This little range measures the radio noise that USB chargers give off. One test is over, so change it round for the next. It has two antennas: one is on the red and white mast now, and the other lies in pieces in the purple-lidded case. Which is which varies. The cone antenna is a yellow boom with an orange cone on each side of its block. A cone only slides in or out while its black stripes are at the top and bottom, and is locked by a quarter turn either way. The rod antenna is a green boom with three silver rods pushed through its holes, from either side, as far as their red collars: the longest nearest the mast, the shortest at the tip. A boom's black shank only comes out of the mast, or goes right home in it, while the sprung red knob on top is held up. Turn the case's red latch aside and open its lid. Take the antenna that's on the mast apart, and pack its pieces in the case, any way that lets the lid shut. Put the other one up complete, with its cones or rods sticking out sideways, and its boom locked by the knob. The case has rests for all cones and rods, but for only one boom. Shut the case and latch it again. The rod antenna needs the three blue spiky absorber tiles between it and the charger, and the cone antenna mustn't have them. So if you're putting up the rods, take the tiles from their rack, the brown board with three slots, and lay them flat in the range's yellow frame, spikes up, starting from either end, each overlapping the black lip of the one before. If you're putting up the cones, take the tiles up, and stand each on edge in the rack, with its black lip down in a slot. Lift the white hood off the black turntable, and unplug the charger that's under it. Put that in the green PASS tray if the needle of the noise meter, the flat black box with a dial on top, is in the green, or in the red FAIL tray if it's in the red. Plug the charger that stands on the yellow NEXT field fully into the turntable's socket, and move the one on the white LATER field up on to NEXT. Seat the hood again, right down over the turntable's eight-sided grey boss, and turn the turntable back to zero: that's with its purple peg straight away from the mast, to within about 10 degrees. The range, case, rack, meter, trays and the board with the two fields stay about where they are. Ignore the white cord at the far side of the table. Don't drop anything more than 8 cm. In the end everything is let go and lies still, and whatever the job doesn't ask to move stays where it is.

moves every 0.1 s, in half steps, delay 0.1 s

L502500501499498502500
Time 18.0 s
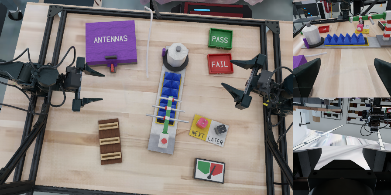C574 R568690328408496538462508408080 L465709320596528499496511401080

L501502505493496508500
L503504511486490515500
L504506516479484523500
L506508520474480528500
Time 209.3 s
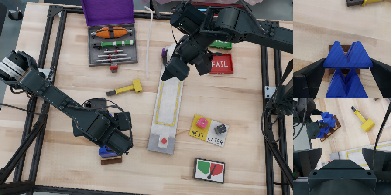C574 R516681320445578470533554578079 L466719289496597526599501512064

L499508502
L499510502
L499510502
L500506500
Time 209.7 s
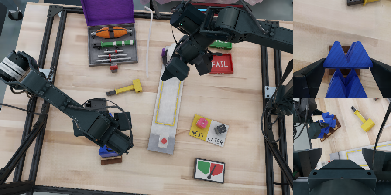C574 R516681320445578470533554578079 L466720289496597526599501512064

hold
hold
hold
hold
L500500500502500501518
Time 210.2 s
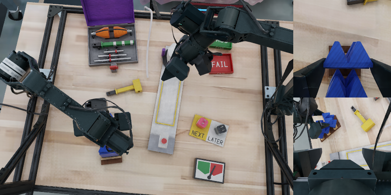C574 R516681320445578470533554578079 L466721289496597526599501512064

L500500500502500501518
L498472499500500500513
L497446501
L499430502
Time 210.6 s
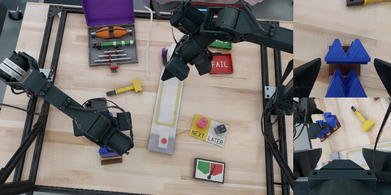C574 R516681320445578470533554578079 L466717290496596526599501512079

L499432502
L497460501
L498486499
hold
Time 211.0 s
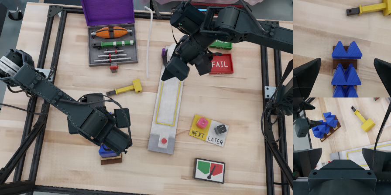C574 R516681320445578470533554578079 L465707290495596527599502512079

hold
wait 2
L502502501
L505502503498504499500
L510506506497508498500
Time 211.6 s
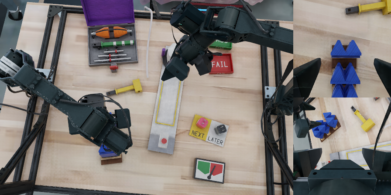C574 R516681320445578470533554578079 L466707290496596526599501512079

L515508509495512497500
L522510511491516495500
L526510515491520495500
L531512519491522492500
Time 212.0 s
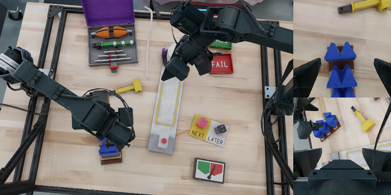C574 R516681320445578470533554578079 L469709292500598522600499503079

L534510521492526490500
L534510525493528489500
L536510529495530485500
L537510532496532484500
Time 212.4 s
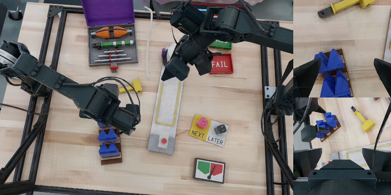C574 R516681320445578470533554578079 L476711297510598515599493485079

L539508535497532482500
L537506539500534481500
L537504543503534479500
L534502544508532479500
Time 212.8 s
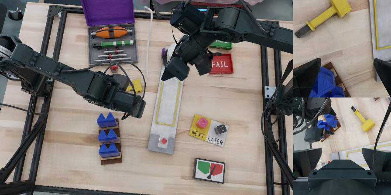C574 R516681320445578470533554578079 L483713304525597508591480463079

L533500546511532478500
L530498546512532479500
L527496549513530478500
L523492547515526479500
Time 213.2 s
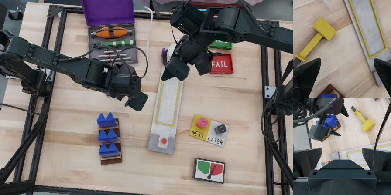C574 R516681320445578470533554578079 L490713314541591506576470443079

L520494545517524480500
L516492543519522481500
L513492540519520484500
L511490537518516485500
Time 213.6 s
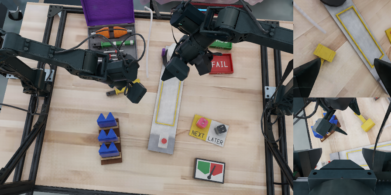C574 R516681320445578470533554578079 L494712322553585507563467429079

L507492530516514489500
L503494525512510491500
L501496517509508493500
L501498510505504496500
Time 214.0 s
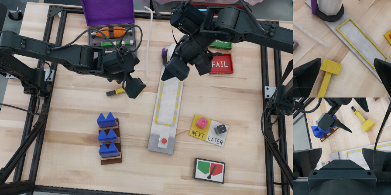C574 R516681320445578470533554578079 L496711329561578510551471419079

L500498504
hold
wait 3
L507500504504502498500
L519502519511508493500
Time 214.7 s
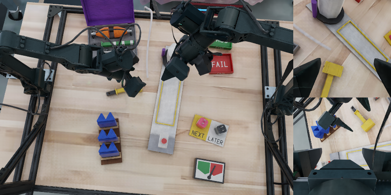C574 R516681320445578470533554578079 L496711330562577511550471419079

L533502538522514487500
L540504554530518485500
L543504564536518482500
L539502568539518482500
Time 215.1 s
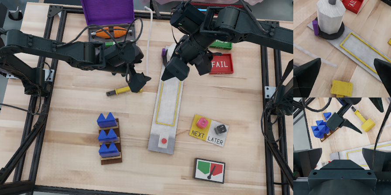C574 R516681320445578470533554578079 L503711338571569516539480410079

L531500565539514486500
L521498555532510489500
L512498535520506494500
L505502515508502498500
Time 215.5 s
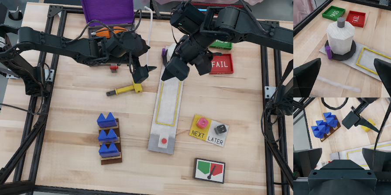C574 R516681320445578470533554578079 L508711350579557523529499404079

L501502503
hold
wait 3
R499502502498502499500
R501504503498506496500
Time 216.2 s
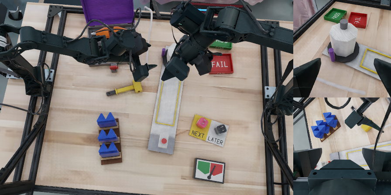C574 R516681320445578470533554578079 L509711351579556524528501404079

R501506505494510494500
R500506507492514493500
R500508512492518490500
R501512514488524488500
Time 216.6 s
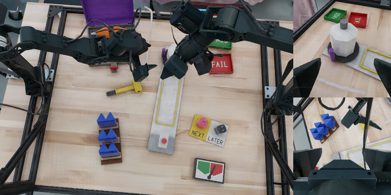C574 R516681321445578470539555574079 L509711351579556524528501404079

R502514515486528485500
R505516519484532484500
R504516521484536484500
R504516524483540482500
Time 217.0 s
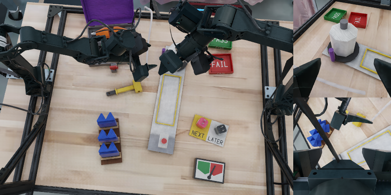C574 R517684324448581473557556560079 L509711351579556524528501404079

R503518525481542481500
R506520525479546480500
R508520526479548480500
R509522528479550480500
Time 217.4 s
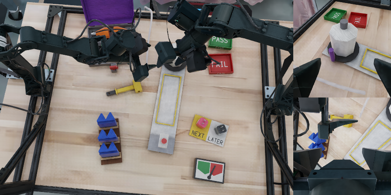C574 R518688330451585478580553528079 L509711351579556524528501404079

R509522528479552480500
R510522527479556480500
R510520530479558480500
R512522531481558481500
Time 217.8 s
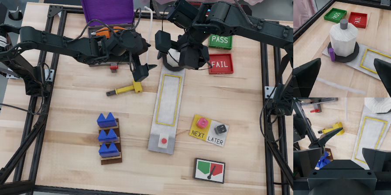C574 R519693337456588484590542488079 L509711351579556524528501404079

R513522529481558481500
R513520529482558484500
R515522530482558484500
R516522528483558485500
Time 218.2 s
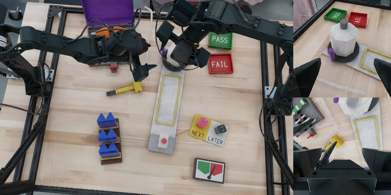C574 R522697344461592489581528448079 L509711351579556524528501404079

R514520527483560485500
R514518527485558486500
R515518525487556487500
R515516525488554488500
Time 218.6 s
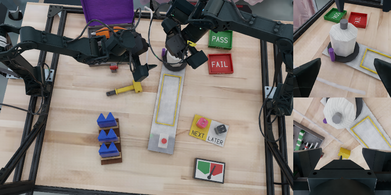C574 R526701349466594493558515420079 L509711351579556524528501404079

R514516523487552490500
R514514520489550491500
R514514520491546492500
R513514517493542491500
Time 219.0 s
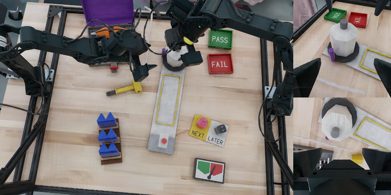C574 R530705355472596498522504403079 L509711351579556524528501404079

R511510516494538494500
R510508515496536495500
R508508514496532495500
R507508511496526495500
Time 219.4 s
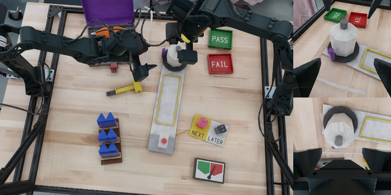C574 R533707358476597501496500400079 L509711351579556524528501404079

R507506509498520496500
R506504506498514499500
R503502502498508499500
hold
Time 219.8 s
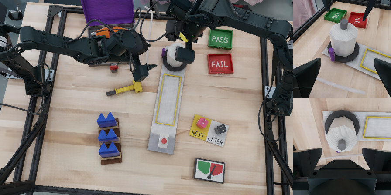C574 R534708359478598502484499401079 L509711351579556524528501404079

hold
hold
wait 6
R500500500500500500491
R500500500502500501491
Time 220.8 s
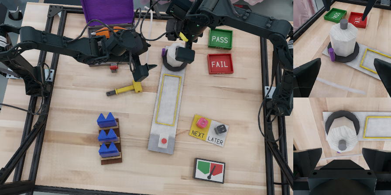C574 R535708359479598502483498402078 L509711351579556524528501404079

R500500500500500500482
R499500502500500500482
R499500502500500500482
R500500500500500500484
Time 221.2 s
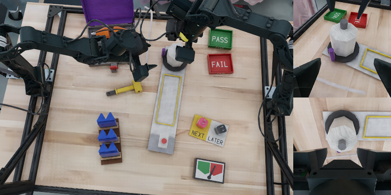C574 R534708359478598502483499402058 L509711351579556524528501404079

R501502498500500500490
R500500500500500500495
hold
hold
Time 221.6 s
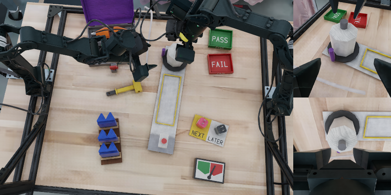C574 R534708359478598502483499402043 L509711351579556524528501404079

hold
R499506502500498500500
R499510502
R498512499500496500500
R498510499
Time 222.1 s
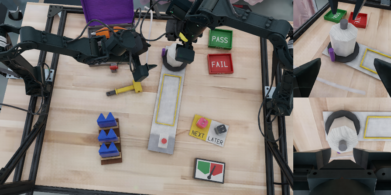C574 R534709360478598502483498402042 L509711351579556524528501404079

R497510501
R496512500500496500500
R497512498
R498510499
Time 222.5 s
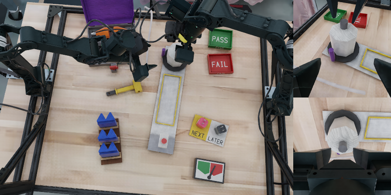C574 R534711360478598502485499401042 L509711351579556524528501404079

R498510499500496500500
R497512501
R497512501
R498510499501496498500
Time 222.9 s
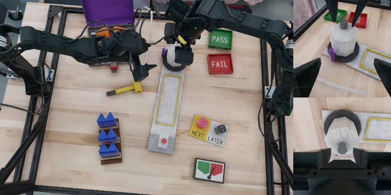C574 R533713360478598501487499401042 L509711351579556524528501404079

R498510499
R498506499500498500491
R500502500500500500491
R500502500500500500482
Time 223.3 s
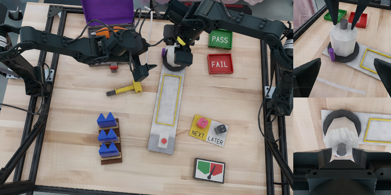C574 R533715359478598501489499401039 L509711351579556524528501404079

R500500500500500500482
R500500500500500500482
R500500500500500500486
R502500501500500500487
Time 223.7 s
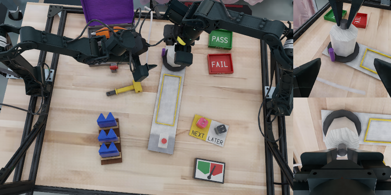C574 R533715359478598501489499401019 L509711351579556524528501404079

R502500501500498500492
R500500500500498500492
R498500499500500500492
hold
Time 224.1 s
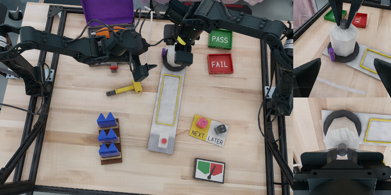C574 R533715359478598501489499401019 L509711351579556524528501404079

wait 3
R500474500
R503450499
R502436501
R503436499
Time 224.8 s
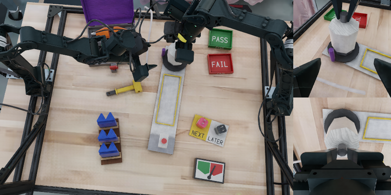C574 R533709359478598501489499401019 L509711351579556524528501404079

R503436499
R503438499
R500462500
R500488500
